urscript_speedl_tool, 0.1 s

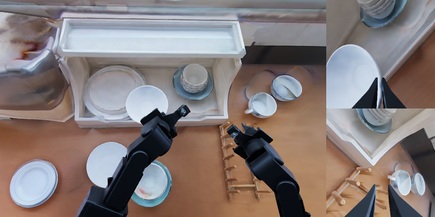R 295 639 199, -2 61 79, 59 -63 51, 20. L 27 642 234, 12 75 65, 64 44 -63, 7. Camera 782, 5 92 38, 100 -5 0

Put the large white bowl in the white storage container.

speedl(in_tool([0.000, 0.000, 0.000, 0.00, 0.00, 0.00]), a=5) # right
rq_move(203) # right
speedl(in_tool([0.091, 0.002, 0.098, 0.09, -0.07, -0.12]), a=5) # left
rq_move(255) # left
